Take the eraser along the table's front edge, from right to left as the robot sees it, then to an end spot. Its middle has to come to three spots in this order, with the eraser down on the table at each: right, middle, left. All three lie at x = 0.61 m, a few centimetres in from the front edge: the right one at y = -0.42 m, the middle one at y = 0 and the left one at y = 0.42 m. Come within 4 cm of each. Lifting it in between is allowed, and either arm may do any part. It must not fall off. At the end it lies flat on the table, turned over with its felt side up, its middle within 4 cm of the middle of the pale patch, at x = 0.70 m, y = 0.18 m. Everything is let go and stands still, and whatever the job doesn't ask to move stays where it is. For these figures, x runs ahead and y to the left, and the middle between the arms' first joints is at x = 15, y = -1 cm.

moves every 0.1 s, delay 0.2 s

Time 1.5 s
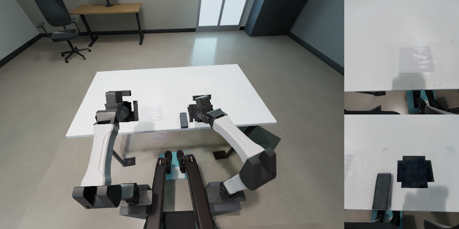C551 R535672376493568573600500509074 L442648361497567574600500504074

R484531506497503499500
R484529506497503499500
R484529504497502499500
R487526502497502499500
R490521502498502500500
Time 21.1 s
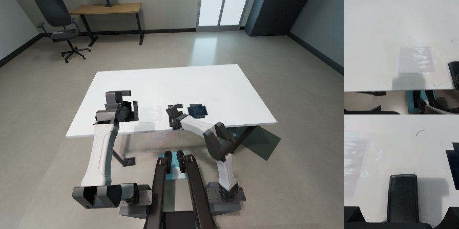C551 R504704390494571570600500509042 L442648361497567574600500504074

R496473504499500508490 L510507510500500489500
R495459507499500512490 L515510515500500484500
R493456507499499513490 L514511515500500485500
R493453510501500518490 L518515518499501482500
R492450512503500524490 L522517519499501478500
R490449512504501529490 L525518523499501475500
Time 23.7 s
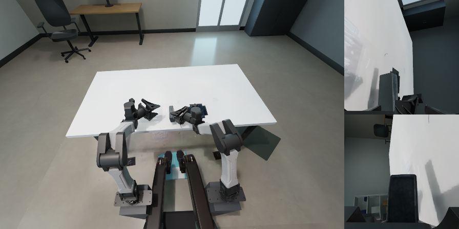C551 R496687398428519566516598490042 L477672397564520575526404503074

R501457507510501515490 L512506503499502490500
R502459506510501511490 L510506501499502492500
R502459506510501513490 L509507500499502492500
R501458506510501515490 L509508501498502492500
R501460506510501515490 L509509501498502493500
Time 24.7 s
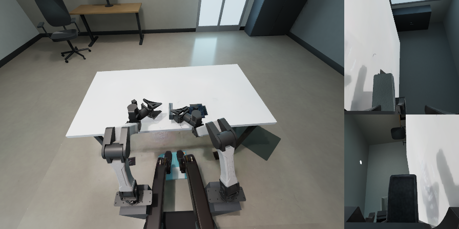C551 R495684399427502568493599489042 L481671400566508575512401501074

R502466504510501503490 L505509497498502499500
R502469504508501503490 L504509497498501499500
R502473503507501502490 L502508497
R502478502505500502490 L501504498
R501485501503500501490
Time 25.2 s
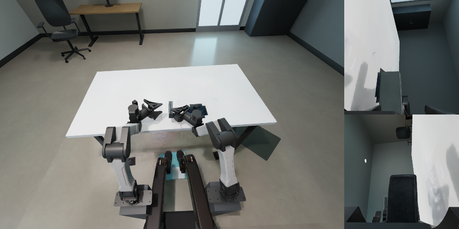C551 R495679400427497568491599495042 L482673400567509574510401502074

R500495500
R499504499
R499507499
R499507499
R499507499
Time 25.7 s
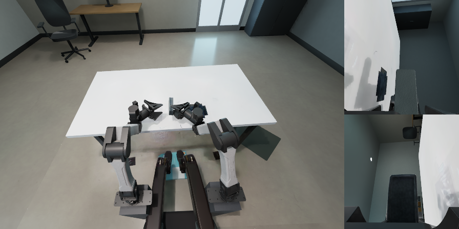C551 R495673401427492568489599500042 L482674400567508574510401502074

R499507499
R499507499
R499506500
R500506500
R500505500
R500504500
R500504500
R500503500
R500503500
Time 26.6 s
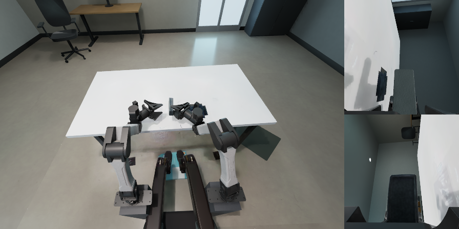C551 R495674401427493568490599499042 L482674399567508574510401502074

R500503500 L503499503
R500503500 L506498506499501500500
R500503500 L512496511
R500503500 L516494517
R500503500 L518493521499501500500
R500503500 L517494522
R500503499 L514498522
R500502500 L512502521
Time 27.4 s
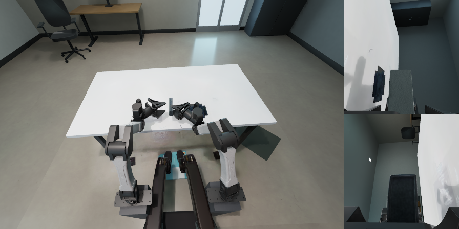C551 R495674401427493568490599499042 L489672403570507571510401500074

L511505520497498500500
L510505519498498500500
L507503515
L505501514
L504499513
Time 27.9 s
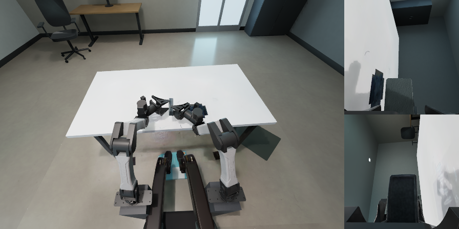C551 R495674400427494568490599498042 L495674409570508571511401501074

L504498513
L505499513
L506501512
L506501513
L504501510
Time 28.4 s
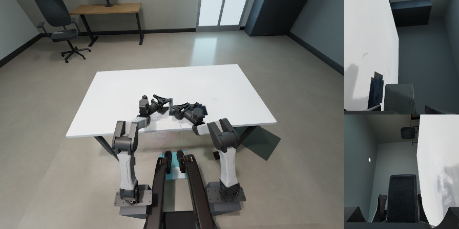C551 R495674400427494568490599498042 L497674411570508571511401500074

L501500509
L499500507
L499499507
L499499507
L499499507
L499499505
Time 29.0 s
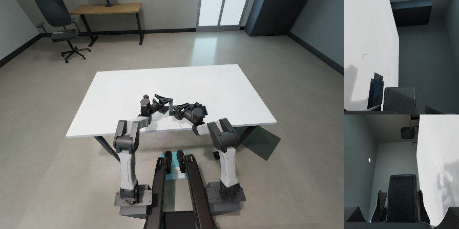C551 R495675400427494568490599498042 L498674413570508571511401501074

L499500503
L499501501
L499501500499500500460
L499500500499500500460
L499500500500500500460
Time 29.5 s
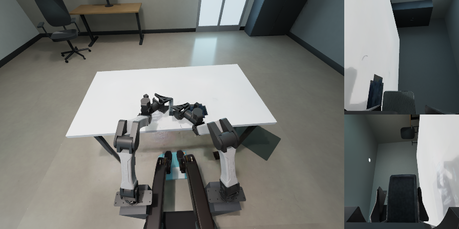C551 R495675400427494568490599498042 L498674414569509572510401503061

L499496500502500500460
L499495500502500500460
L500495500502500500460
L500496500
L500496500
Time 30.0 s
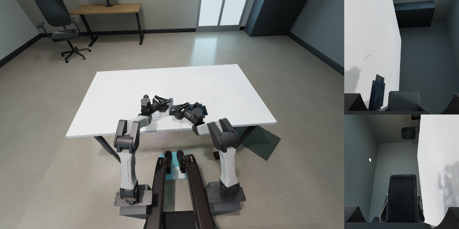C551 R495674401427493568489599499042 L498675414568510572511401504043

L500496500
L500496500
L500496500
L500496500
L500496500
L500496500
L500496500
L500496500
L500497500
R500502500 L500497500
R500502500 L500497500
R500502499 L500497499
R500502499 L500497500
R500502499 L500497499
R500502500 L500497499
R500502500 L500497500
R500502500 L500498499
R500502500500500499533 L501498499
R500502499500500499533 L500498499
R500502500500500499531 L500498500
R500498499501500501511
R501495499 L500502499
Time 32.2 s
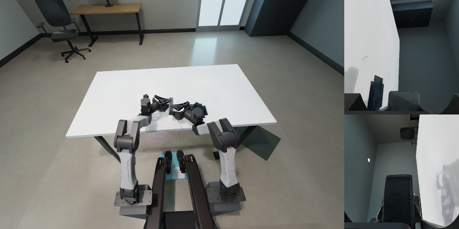C551 R495676401427496568492600498076 L498674415569508572510401501043

R501495499 L500503499
R501495499 L500503499
R500495499 L500503499
R505495495 L500503499
R509496491 L500502499
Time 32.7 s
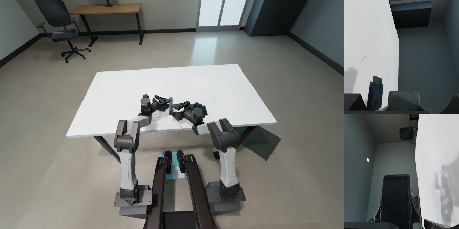C551 R495675401427495568491600499074 L498674415569508572510401501043

R519496481 L494503498498500502490
R528490474 L488504498498500505490
R526486476 L488501498499499504490
R527480476503499501500 L475500498500499509490
R526475473504499502500 L463504496501499514490
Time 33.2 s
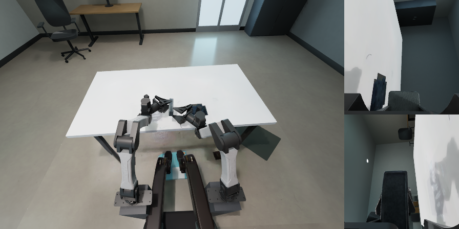C551 R502679394428498569492600495074 L497675413569512571513401504043

R525474472505499502500 L462510495499499515490
R526473473506499502500 L458515494498499517490
R525474474506498502500 L459519493497500519490
R524477474505498502500 L463520492497501519490
R518479479505498502500 L460519491497501520490
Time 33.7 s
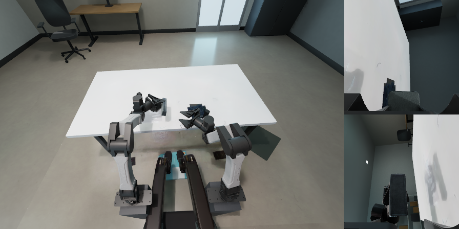C551 R513677385428498570492600495074 L482675412564523573530405504043

R513480483505498502500 L458518490498501521490
R508482487504498502500 L460517490498502520490
R505483490504499501500 L458517490498501520490
R503483494504499501500 L456518490497501521490
R502484496504499501500 L458519490497501520490
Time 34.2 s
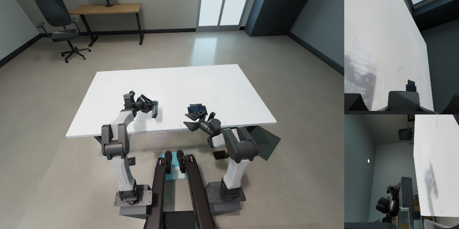C551 R518676379428497569491599495074 L467678410557537573551414504043

R502485497504500501500 L456518490497500521490
R502485498504500501500 L454519490497500522490
R502485498504500501500 L456518490497499521490
R502487498503500501500 L454517491497499522490
R501492499 L452517491497499522490
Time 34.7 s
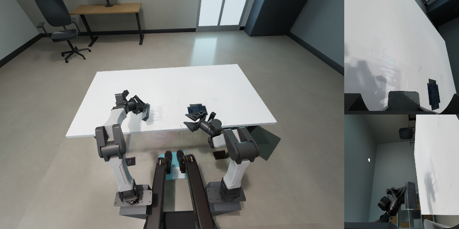C551 R518674378427495568490599497074 L451682407547551572569428505042

R500497500 L454516492497499521490
L452517492498499522490
L450519491497499522490
L453519491497499521490
L451518492497499522490
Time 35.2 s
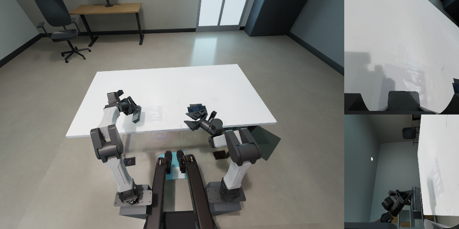C551 R519671378427493568490599499074 L435685404533561572584447507042

L450518493497499522490
L452517493497499521490
L450518493497499522490
L449520493496499522490
L451520493496499521490
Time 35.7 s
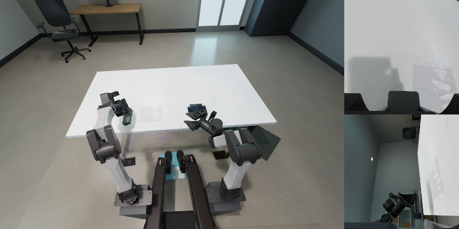C551 R519671378427493568490599499074 L418687401517567572595468507042

L450521494496499521490
L451522494496499520490
L460522496496499516490
L470524499497499513490
L478526501497499509490
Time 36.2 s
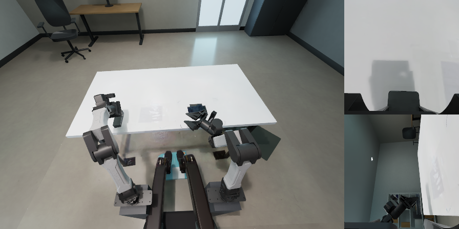C551 R519671378427493568490599499074 L403689398501571571599491509042

L485530502498500506490
L489534500497499504490
L491538499496499502490
L492538498496499501490
L492536500496499501490
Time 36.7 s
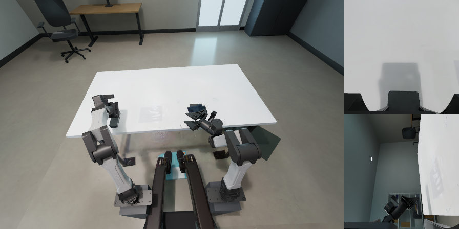C551 R519671378427493568490599499074 L399691398496570571600498508042

L492537499496498501490
L493538499496498500490
L493539498496498500490
L494536498496499500490
L494536498496499500490
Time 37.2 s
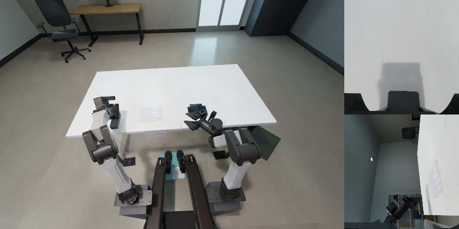C551 R519671378427493568490599499074 L399694399495570572600499508042

L494535498496499500490
L494535498496498500490
L494534498496498500490
L494532497496498500490
L494530497496498500490
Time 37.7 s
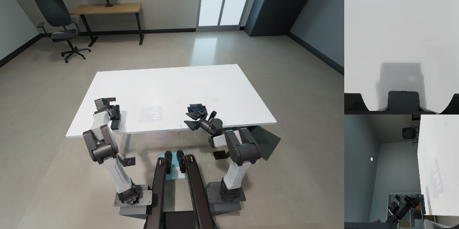C551 R519671378427493568490599499074 L399697399495569572600499508042

L494529497496499500490
L495529497495499500490
L495529497495499499490
L496527496495498499490
L497517496497499500490
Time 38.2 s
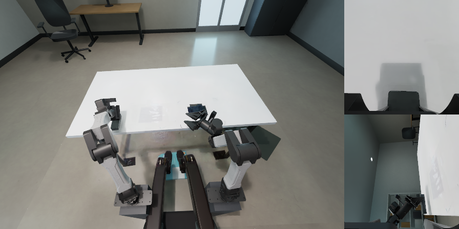C551 R519671378427493568490599499074 L398700399495570571600499508042

L498505498
hold
hold
hold
hold
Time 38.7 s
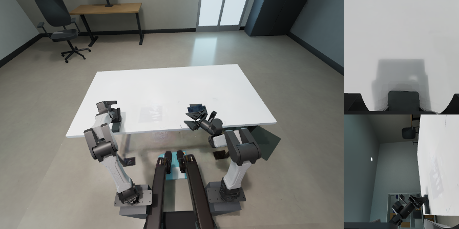C551 R519671378427493568490599499074 L397704399495572570600499509042

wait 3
L500500498
L501500498
L500500498
L501503498
L501506498
L500506498
L500506498
L501506498
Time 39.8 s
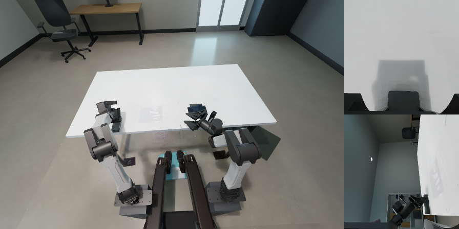C551 R519671378427493568490599499074 L397704399495571570600499508042

L501506498
L501506498
L501506498
L501506498
L501506498
L501505498
L501506498
L501506498
L501506498
L501506498
L502499499
L504493500
L512480504
L520467508
L532465514
L544465522502501499490
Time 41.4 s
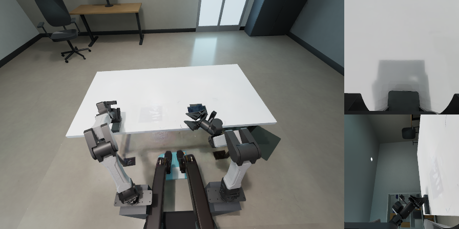C551 R519671378427493568490599499074 L397704398494573568600500510042

L548467526504501499490
L547470527505501499490
L543470528507499499490
L542472530508498499490
L534475527507498499490
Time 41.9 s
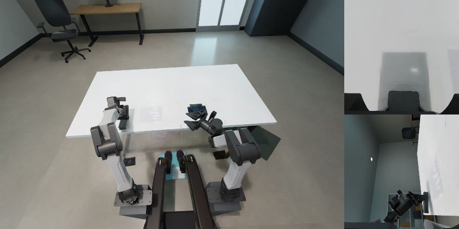C551 R519671378427493568490599499074 L414701402497576564600500505042

L536477528507498499490
L538479529507498499490
L543480530507498498490
L539480527507499498490
L540480527507499497490
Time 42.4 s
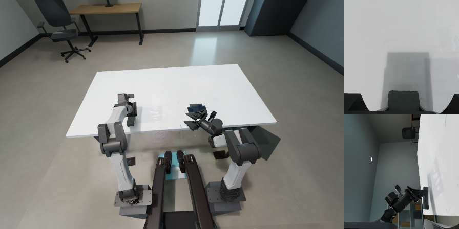C551 R519671378427493568490599499074 L427700408496576565600502505042

L540479527507498498490
L545479530507498498490
L540479527507499498490
L543481525506499497490
L540482523506499497490
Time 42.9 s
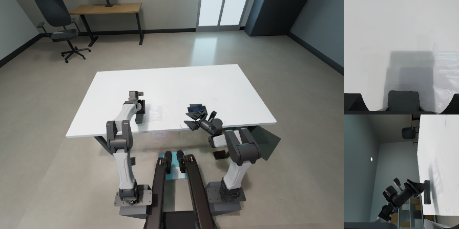C551 R519671378427493568490599499074 L442701414496575566600503503042

L538482524506498497490
L529481520506498497490
L525483517506499496490
L520484515506499496490
L516486514506499496490
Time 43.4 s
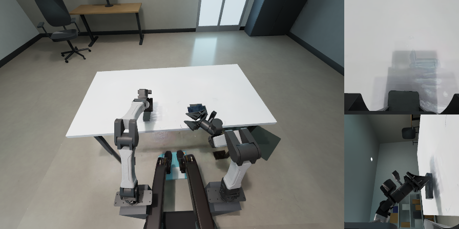C551 R519671378427493568490599499074 L452701418496576565600503502042

L513487514506498497490
L514487513506499497490
L514488513507499497490
L514489514507500496490
L514492514507500496490
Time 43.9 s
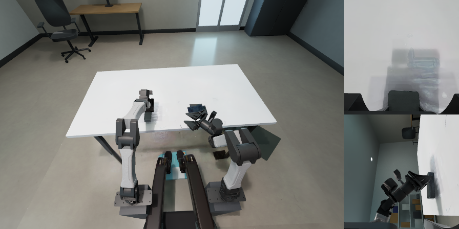C551 R519671378427493568490599499074 L452703418495576565600503504042

L514495513507500496490
L514497512506500496490
L514498511506500496490
L513500509504500497490
L513501508504500497490
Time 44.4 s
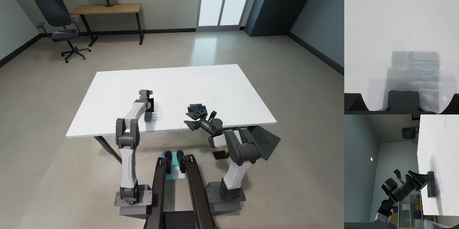C551 R519671378427493568490599499074 L453703420495574567600503504042

L513502506503500497490
L513502505502500497490
L513502504501501497490
L513501503501501497490
L513501503501501497490
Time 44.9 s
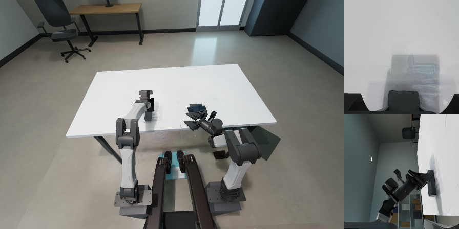C551 R519671378427493568490599499074 L453704421495573569600502504042

L513501503501501497490
L512501503
L511501503
L508501502
L505501501
L503501500
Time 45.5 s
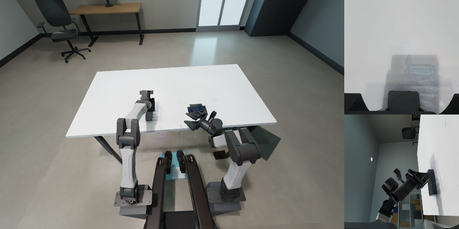C551 R519671378427493568490599499074 L455704422496572570600501505042

L503501500
L502501500
L502500500
L502500499
hold
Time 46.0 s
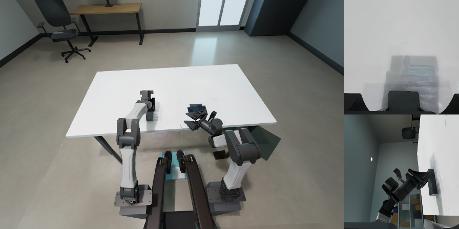C551 R519671378427493568490599499074 L455704422497572570600500505042

hold
L500500499499500500532
L500500499499500500532
L500500499499500500531
L497498499500499501511
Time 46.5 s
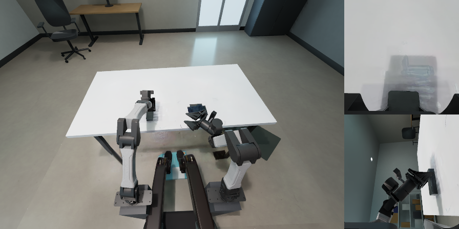C551 R519671378427493568490599499074 L456704422498572569600499503062

L491498500500497502500
L491498500
L493498500
L496498500
L496498500
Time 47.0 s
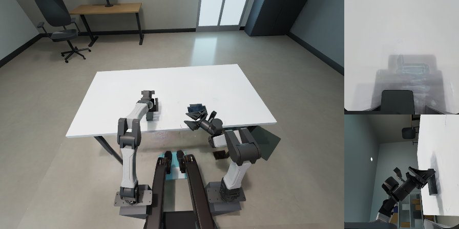C551 R519671378427493568490599499074 L458704422499572569600499502074

L496492495
L496486491
L497470480
L497455468
L498439460
L501425463505500500500
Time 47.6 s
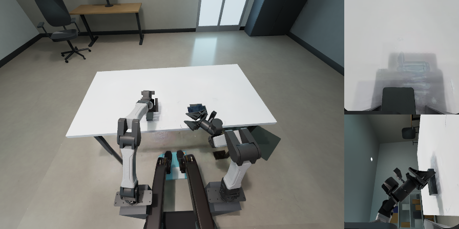C551 R519671378427493568490599499074 L457704417498576565600500503074

L502428475509500499500
L502440482509500499500
L503463490507500500500
L503480494504500500500
L504487497504501500500
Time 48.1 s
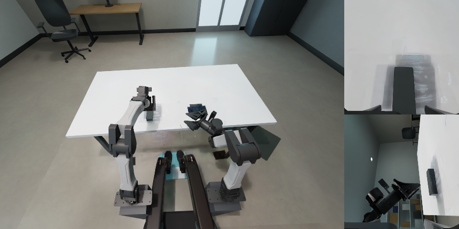C551 R519671378427493568490599499074 L455685407497574567600500504074

L505486499505501500500
L505484501506501500500
L505482503506501499500
L505481504507501499500
L503481505507501499500
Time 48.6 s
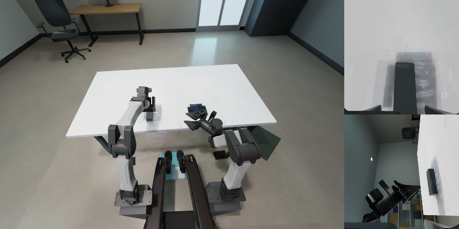C551 R519671378427493568490599499074 L456686405497576565600501504074

L502484505506500499500
L501491505504500499500
L501499504
L500503502
L500504501
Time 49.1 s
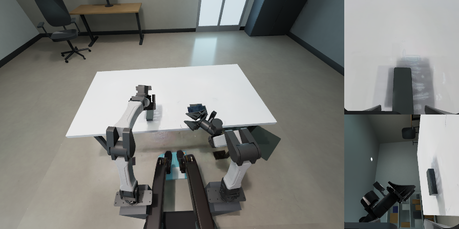C551 R519671378427493568490599499074 L456681406497572570600500504074

L500504501
L500504501
L500504501
L500504501
L500504501
L500504501
L500504501
L500503501
L500502500
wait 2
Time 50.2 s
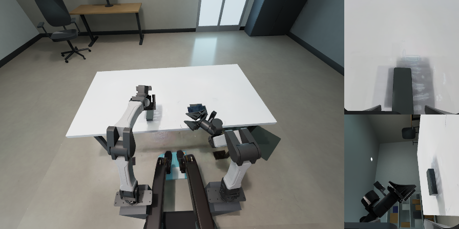C551 R519671378427493568490599499074 L456682406497572569600500504074

hold
hold
hold
hold
hold
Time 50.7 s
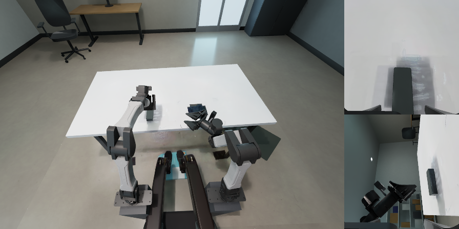C551 R519671378427493568490599499074 L456682406497572569600500504074

hold
hold
hold
hold
hold
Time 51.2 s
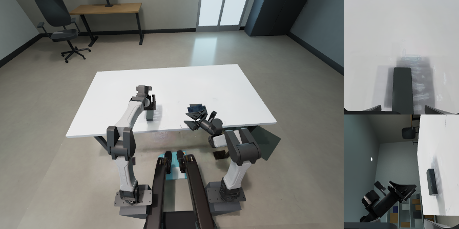C551 R519671378427493568490599499074 L456682406497572569600500504074

done
